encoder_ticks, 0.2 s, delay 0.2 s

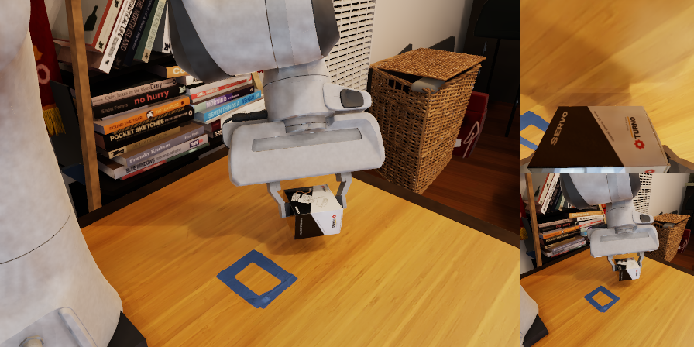R joints -2 15 -5 -154 -49 141 28, 309 -91 54, -31 -46 -83, 83 -55 -1, 57. Camera -33 -352 374, 58 61 -54, 71 -71 -3
2026,2216,1990,295,1488,3655,2362,57

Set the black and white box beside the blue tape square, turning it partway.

1956,2190,1931,250,1534,3682,2379,53
